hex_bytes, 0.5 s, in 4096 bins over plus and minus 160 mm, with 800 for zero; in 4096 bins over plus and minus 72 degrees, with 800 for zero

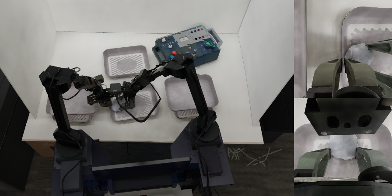R -143 1206 664, -54 84 -11, -17 2 99, 50. L -196 1198 657, 26 96 3, 95 -26 18, 4. Camera 1233, 0 86 50, 100 0 0

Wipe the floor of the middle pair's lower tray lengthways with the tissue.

7B87FC5BD7FF8008009007ED7EE8047FE7FC7F6FFF
